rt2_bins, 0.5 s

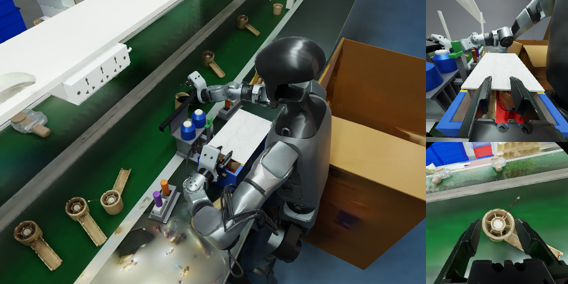R 472 -182 60, 91 0 -41, -7 -99 -16, 56. L 175 37 117, -6 -100 -3, -100 6 -1, 31. Camera -78 568 801, 33 -59 -74, -87 -48 0

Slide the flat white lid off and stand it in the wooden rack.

0 128 128 129 127 128 127 31 130 159 151 128 129 128 162
